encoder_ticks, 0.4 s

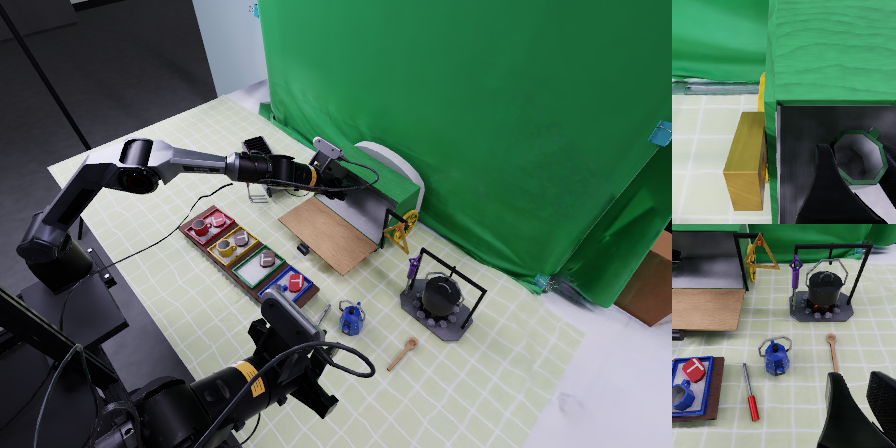R joints 1 42 -28 3 25 -4, 251 -289 218, 83 2 -56, 3 -100 1, 20. L joints -32 142 -120 45 36 -60, 588 43 85, 76 1 -65, 1 -100 0, 31. Camera 125 -444 698, 45 48 -75, 74 -68 0
2059,2523,1726,2087,2330,2004,20,1689,3661,688,2557,2458,1362,31

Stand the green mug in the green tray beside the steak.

2052,2531,1725,2100,2331,1987,20,1656,3527,901,2635,2418,1259,21
